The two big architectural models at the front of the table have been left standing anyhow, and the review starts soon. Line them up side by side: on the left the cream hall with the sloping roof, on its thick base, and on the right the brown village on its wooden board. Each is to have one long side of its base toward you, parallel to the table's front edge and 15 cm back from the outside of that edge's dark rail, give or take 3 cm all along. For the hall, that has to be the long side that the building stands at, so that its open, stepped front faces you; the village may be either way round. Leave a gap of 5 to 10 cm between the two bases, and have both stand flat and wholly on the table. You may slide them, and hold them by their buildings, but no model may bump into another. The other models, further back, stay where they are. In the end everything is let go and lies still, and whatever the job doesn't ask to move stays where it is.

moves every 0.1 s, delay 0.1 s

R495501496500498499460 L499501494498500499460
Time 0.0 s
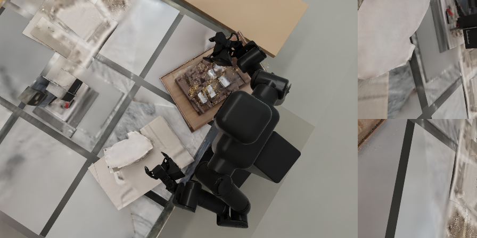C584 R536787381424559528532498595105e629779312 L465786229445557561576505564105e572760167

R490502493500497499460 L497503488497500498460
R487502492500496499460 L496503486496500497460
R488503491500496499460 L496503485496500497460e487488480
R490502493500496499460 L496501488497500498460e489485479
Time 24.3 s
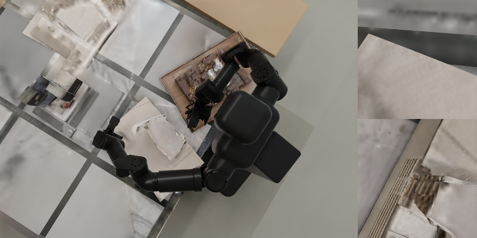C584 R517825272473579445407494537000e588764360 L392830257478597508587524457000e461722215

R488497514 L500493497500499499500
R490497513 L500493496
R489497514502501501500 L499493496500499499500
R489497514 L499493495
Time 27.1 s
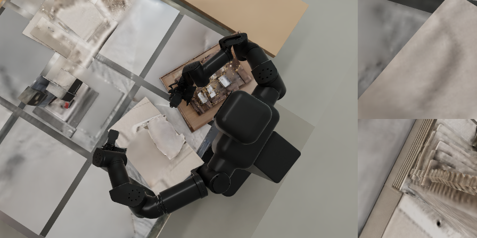C584 R490820304464582456411484543000e582755366 L407814233491600502597509478000e464706190

R487497510501501502500 L511498492501498499500
R488498510 L510498491501498499500
R489498509 L510498492500498499500
R488497510501501501500 L511498492500498499500
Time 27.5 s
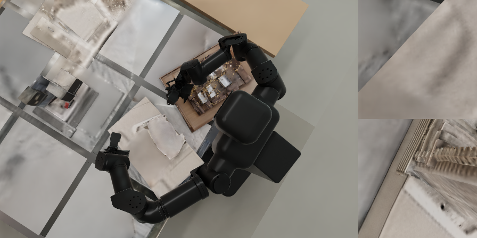C584 R485819308462582457412482543000e581755366 L412814229492600502598508481000e465705185

R487496511 L511498492500498500500
R487497510501501502500 L511499491500498500500
R486496511 L511499492501498499500
R487496510501501502500 L510498492501498499500
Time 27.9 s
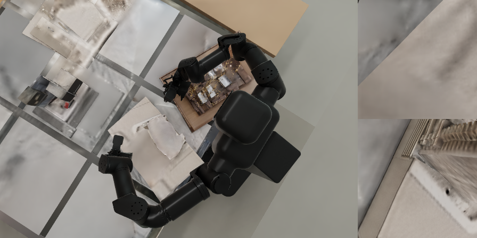C584 R481818312461582459412481544000e579755366 L417814225493600501599507484000e467705181

R487496510 L510498492500498499500
R487497509501500502500 L510498492500498500500
R486497508 L510499492500498500500
R486497508501501502500 L511499492501498499500
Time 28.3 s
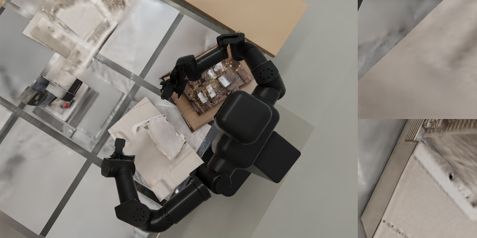C584 R476818316459582460413478544000e577754366 L421814221495600501599506488000e470705176

R486497508 L510498492501498499500
R486497508 L510498491
R486497508500501501500 L511498492500498500500
R486497508501501502500e494503495 L511499492500497499500
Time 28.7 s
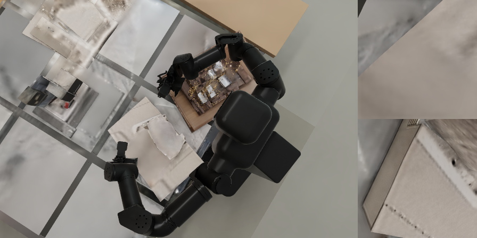C584 R471817319457581461414477545000e574754365 L425814217496600501600504491000e473706171

R486497507 L511499493
R486499504 L511498492500498500500
R486499504500501501500 L511499492500498500500
R484498504 L510499493501498499500
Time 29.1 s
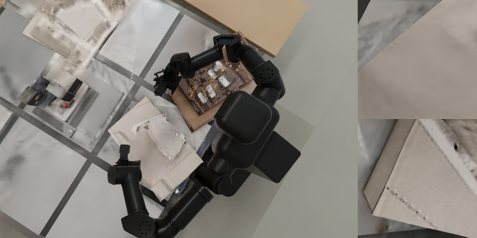C584 R466817322456581462414475545000e571754363 L430814213497600500600503495000e476708166

R484498504501500502500 L511499492501498499500
R484498504 L510498492500498500500
R485499504500501502500 L511498493500498500500
R485499504 L511498494501498500500
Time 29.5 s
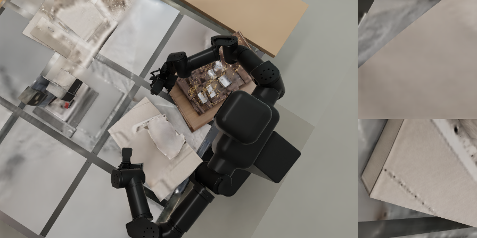C584 R460817323454580463415473546000e567754361 L434814209498600500600502499000e480711161

R486499504 L511499493501498499500
R484497504501500501500 L511499494501498499500
R484498503 L511499495500497500500
R484498502501500501500 L512499496
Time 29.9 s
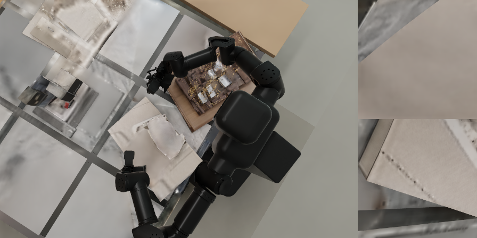C584 R454817325453580463416471546000e563753359 L439814205500600500600500502000e485716156

R485500502500500501500 L511498496501498500500
R485500502500500501500 L512499496501497500500
R485500503501501501500 L511498496501497501500
R485499502 L512499496
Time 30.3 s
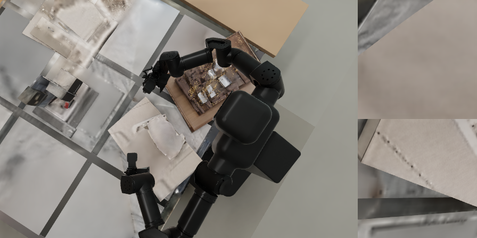C584 R448817326451580464416470546000e558753356 L444813202500600500600500507000e491721152

R485499502500500501500 L512500495500498500500
R487499502 L513499496500497500500
R488500502501501501500 L513499497501497500500
R488499501 L514499497501497500500
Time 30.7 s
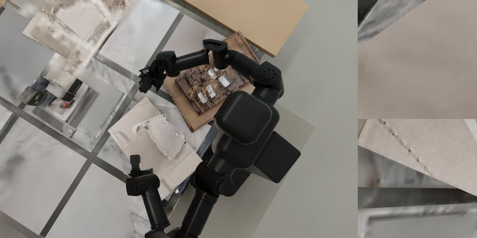C584 R443817327450579464417469547000e553752353 L449814200500600500599500511000e497725149

R489499501 L513499496500497500500
R489499502500500501500 L513499497500497500500
R489500502 L513500497
R489500502 L513500497501498501500
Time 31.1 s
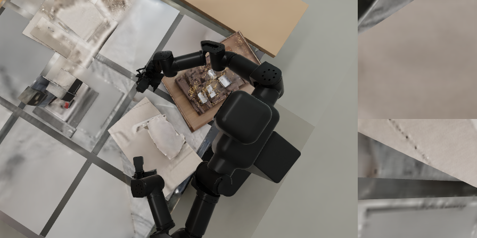C584 R439816328449579465418468547000e550751350 L455814198501600499599499515000e502728147

R489499501 L513499496501497501500
R492499501501500501500 L513499497500497500500
R495499501 L513499497500497500500
R497499500 L513500497500497501500
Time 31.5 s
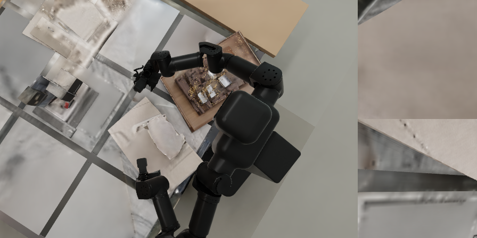C584 R435816328448578465418467547000e546749347 L461814196501600500598499519000e507730145

R496499499 L513500496500497501500
R496500499 L513499497501497500500
R496500500 L513499497501497500500
R497500500 L513499497500497501500
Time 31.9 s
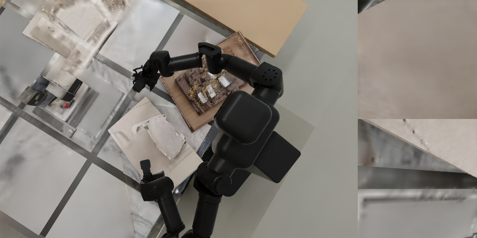C584 R434816329448578466418466547000e545749346 L466814194501600500597499524000e512731143

R497500500 L513499496500497501500
R498500499 L508499498
L507499498500498501500
Re499495503 L510499497
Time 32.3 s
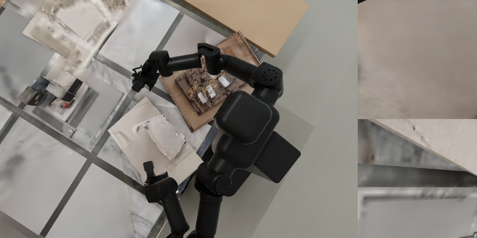C584 R433816329448578466418466547000e544748345 L471814193501600500596499528000e517732142

Re499495504 L513500497500497500500
L513500496500497500500
L513500497501497501500
L513499496501497501500
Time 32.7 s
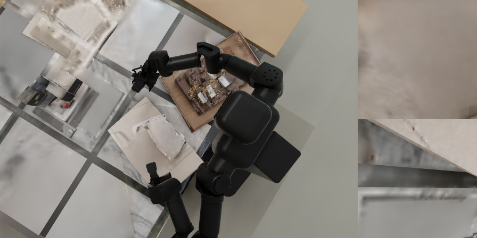C584 R433816329448578466418466546000e543747345 L476814191501600500595500532000e522733141

L513499496500497500500
L513499496500497500500
L507499499
L507499498500498501500
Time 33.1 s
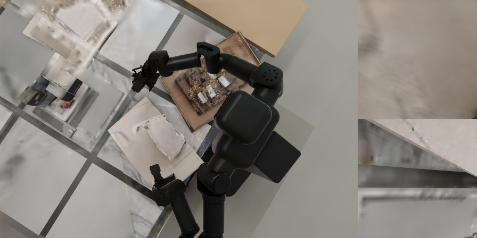C584 R433816328448578466418466546000e543747345 L482814189501600500593499536000e528734140

L509499496
L513500495500498501500e515493497
L512499494500497501500
L512498494
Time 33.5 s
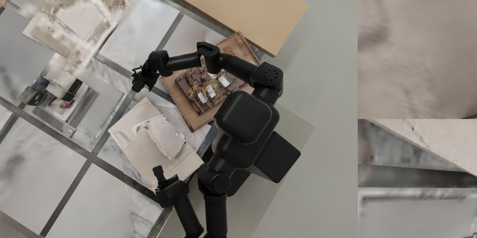C584 R433816329448578466418466546000e543747346 L486815187500600500592500539000e533732140

L512499495500498500500
L512500495500497500500
Re500495503 L511499495
Re499495504 L510499494500498501500
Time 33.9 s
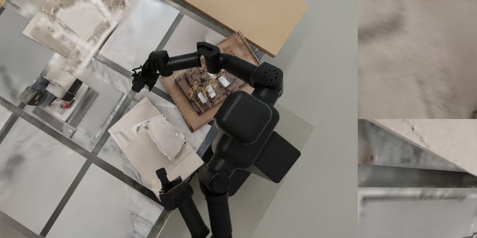C584 R433816328448578465418466547000e543747346 L492815185501600500591499542000e540731139

L508499494
L507499494
L507499495500499501500
L506499495
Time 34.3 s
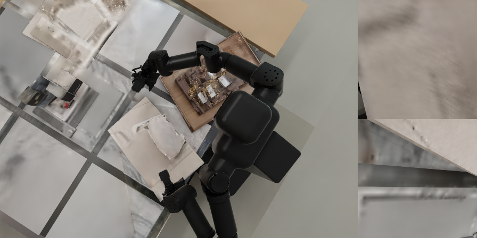C584 R433816329448578466418466546000e543746346 L496815182501600500590500544000e545728139

L505499496e506487499
L504499496e505487498
L503499495500499500500
L503500495
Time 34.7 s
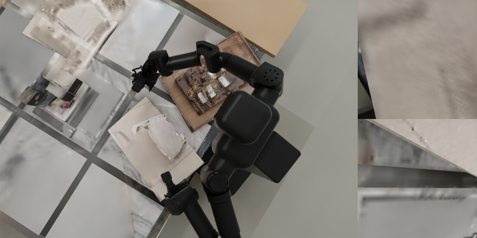C584 R433816328448578466418466546000e543746346 L498814181501600500589499545000e549724139

L503500496
L503499496
L501499498
L501499498
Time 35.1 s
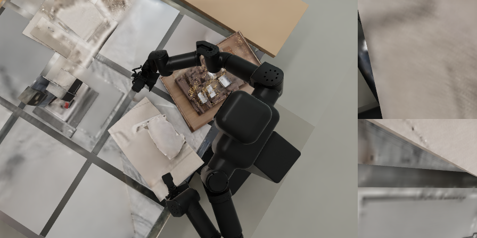C584 R433816329448578466418466546000e543746346 L500815179501600500589499546000e551722139

L501499497e502489499
L502499496e502488499
L501499495
L502500496
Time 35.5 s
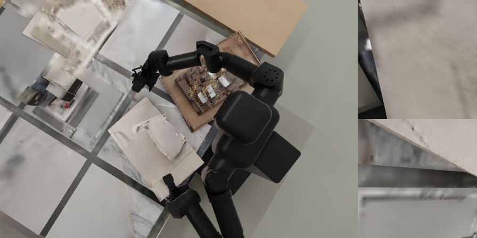C584 R433816329448578466418466546000e543746346 L501814178501600500589499545000e552719139

L502500496
L502500495
L501499496
Re499495503 L500499497
